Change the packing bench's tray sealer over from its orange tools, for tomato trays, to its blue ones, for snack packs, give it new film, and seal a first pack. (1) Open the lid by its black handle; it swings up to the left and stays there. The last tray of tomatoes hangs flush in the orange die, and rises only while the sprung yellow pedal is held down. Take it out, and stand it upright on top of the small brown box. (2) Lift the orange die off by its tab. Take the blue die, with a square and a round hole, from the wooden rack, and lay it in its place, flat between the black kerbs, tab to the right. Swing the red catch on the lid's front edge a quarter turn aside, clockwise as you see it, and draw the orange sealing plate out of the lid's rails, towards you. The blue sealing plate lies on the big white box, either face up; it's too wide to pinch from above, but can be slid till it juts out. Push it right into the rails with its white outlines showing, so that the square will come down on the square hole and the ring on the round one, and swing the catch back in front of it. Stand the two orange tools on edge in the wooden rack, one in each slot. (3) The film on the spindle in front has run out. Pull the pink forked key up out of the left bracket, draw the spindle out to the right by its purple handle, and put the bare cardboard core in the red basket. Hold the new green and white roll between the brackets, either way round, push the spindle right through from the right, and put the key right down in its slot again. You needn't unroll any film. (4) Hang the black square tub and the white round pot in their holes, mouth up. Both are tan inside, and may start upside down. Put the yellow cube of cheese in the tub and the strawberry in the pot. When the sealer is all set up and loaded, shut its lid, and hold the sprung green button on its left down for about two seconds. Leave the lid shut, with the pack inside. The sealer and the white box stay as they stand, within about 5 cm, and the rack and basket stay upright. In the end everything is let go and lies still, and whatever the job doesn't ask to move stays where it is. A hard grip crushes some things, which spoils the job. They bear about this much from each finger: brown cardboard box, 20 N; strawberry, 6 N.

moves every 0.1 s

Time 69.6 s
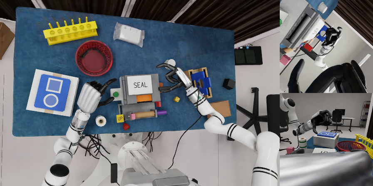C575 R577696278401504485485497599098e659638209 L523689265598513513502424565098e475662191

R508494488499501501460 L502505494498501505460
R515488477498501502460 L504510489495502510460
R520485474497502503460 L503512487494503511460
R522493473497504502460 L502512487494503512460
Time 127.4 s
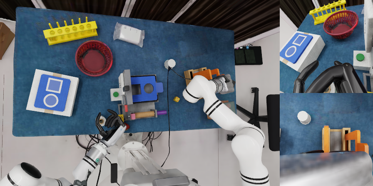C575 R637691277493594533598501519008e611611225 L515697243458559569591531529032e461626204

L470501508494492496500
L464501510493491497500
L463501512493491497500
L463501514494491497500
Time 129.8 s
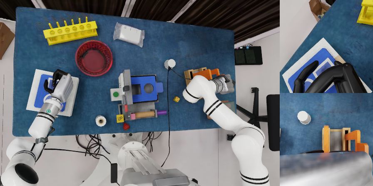C575 R637691277493594533598501519008e611611225 L462707278447581525573529561032e464611208

L497502506
L497501506500499500500
L496502505
L496502505499499499500
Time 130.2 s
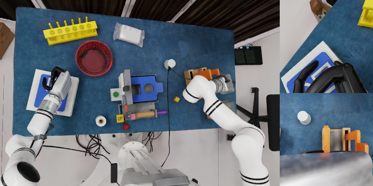C575 R637691277493594533598501519008e611611225 L461707280447581524573529562032e464612209

L497502504
L499501502
hold
hold
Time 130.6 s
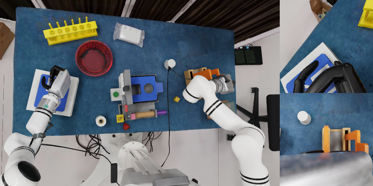C575 R637691277493594533598501519008e611611225 L460708281447582523573529562032e464612209

hold
R500504500
R500509500499500501496
R500512500
R500512500
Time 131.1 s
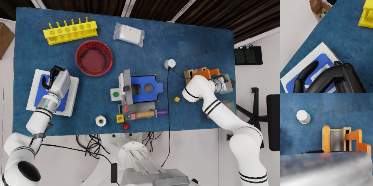C575 R637694277492594532598502519008e611613225 L460708281447582523573529562032e464612209

R499514499
R499515499
R499514498
R500509500
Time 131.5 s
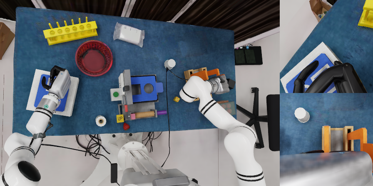C575 R637699277492594532598502519009e610617225 L460708281447582523573529562032e464612209

R500508500
R500509499
R500508499
R500508499
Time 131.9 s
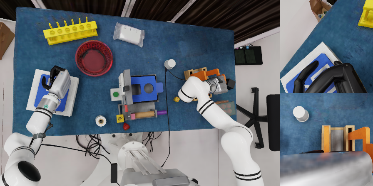C575 R637702277492594532598502519009e609620225 L460708281447582523573529562032e464612209

R500506500
R500504500
hold
hold
